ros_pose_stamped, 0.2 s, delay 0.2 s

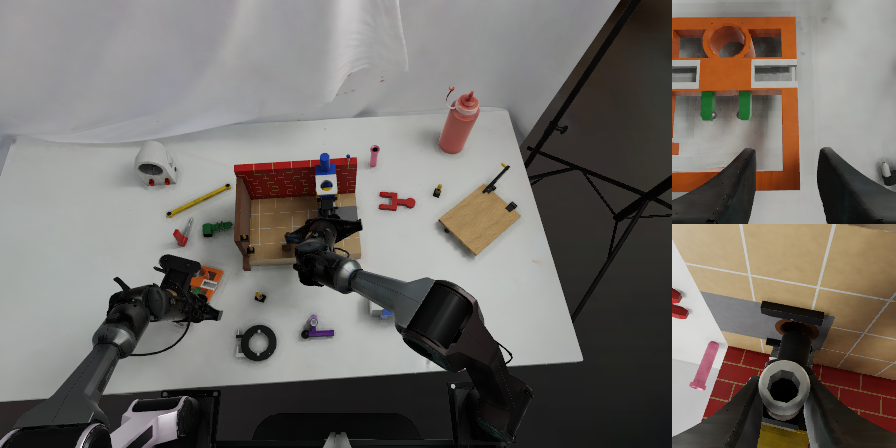R 394 4 101, 70 -11 -70, -7 97 -22, 24. L 217 288 81, 24 -8 -97, -28 -96 1, 34. Camera -7 -10 940, 42 0 -91, -3 -100 -1
right_pose: {position: {x: 0.3942, y: 0.0044, z: 0.1009}, orientation: {x: -0.073, y: 0.920, z: -0.089, w: 0.374}}
right_gripper: {position: 0.0237}
left_pose: {position: {x: 0.2166, y: 0.2883, z: 0.0807}, orientation: {x: 0.981, y: -0.142, z: 0.128, w: 0.023}}
left_gripper: {position: 0.0343}

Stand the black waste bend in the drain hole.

right_pose: {position: {x: 0.3929, y: 0.0045, z: 0.0976}, orientation: {x: -0.070, y: 0.922, z: -0.090, w: 0.370}}
right_gripper: {position: 0.0000}
left_pose: {position: {x: 0.2165, y: 0.2883, z: 0.0807}, orientation: {x: 0.981, y: -0.142, z: 0.128, w: 0.023}}
left_gripper: {position: 0.0350}
